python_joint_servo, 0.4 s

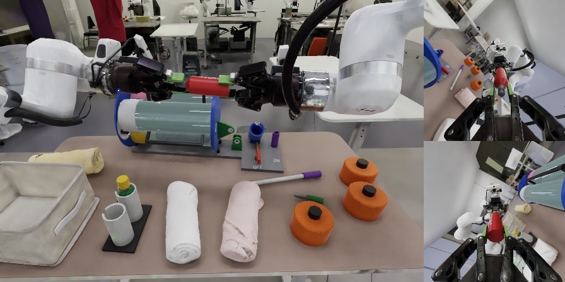R joints 58 -29 -34 -143 97 130 -63, 431 -63 359, 18 98 0, 44 -8 -90, 43. L joints -65 -5 52 -123 -86 95 59, 452 39 361, -20 -98 -3, -46 6 89, 34. Camera -94 -39 568, 82 1 -57, 0 -100 -2
right.servo_j([1.019, -0.500, -0.595, -2.494, 1.700, 2.275, -1.091])
right.gripper.move(0.043)
left.servo_j([-1.136, -0.083, 0.907, -2.141, -1.501, 1.661, 1.025])
left.gripper.move(0.034)

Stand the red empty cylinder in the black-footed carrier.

right.servo_j([1.019, -0.500, -0.595, -2.494, 1.700, 2.276, -1.091])
right.gripper.move(0.003)
left.servo_j([-1.136, -0.082, 0.905, -2.141, -1.502, 1.662, 1.025])
left.gripper.move(0.000)
